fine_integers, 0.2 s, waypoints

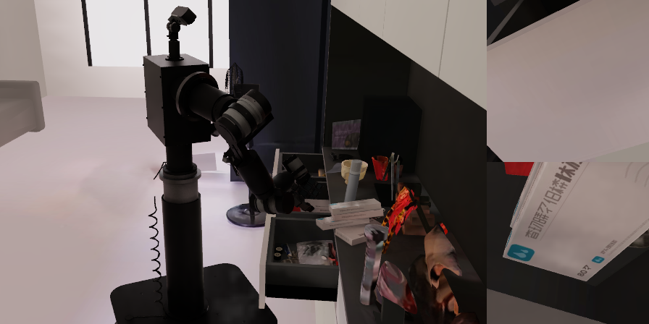R 543 -81 -78, 62 -50 -61, -71 -68 -16, 100, tips -109 -47 142, -149 -160 136, -123 -180 134, -98 -199 127. L 484 415 -83, 91 29 -30, 29 -96 -4, 114, tips -112 41 144, -161 174 130, -135 196 130, -109 215 121. Base. Camera -482 -1762 821, 36 87 -34, 92 -38 0
54281,-8052,-7777,23897,-11309,12657,10000,-10949,-4672,14181,-14933,-16019,13647,-12311,-17966,13447,-9755,-19893,12698,48357,41496,-8329,-23590,-3149,-17213,11400,-11166,4114,14419,-16071,17410,12993,-13541,19598,12955,-10910,21525,12139,0,0,0

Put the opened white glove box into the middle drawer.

53888,-8123,-7518,23945,-11287,12563,9959,-10885,-4705,14172,-14927,-16012,13650,-12311,-17966,13447,-9733,-19865,12709,48357,41495,-8332,-23600,-3161,-17193,11400,-11169,4138,14410,-16053,17390,13004,-13522,19575,12968,-10857,21458,12173,-13,-5,-3
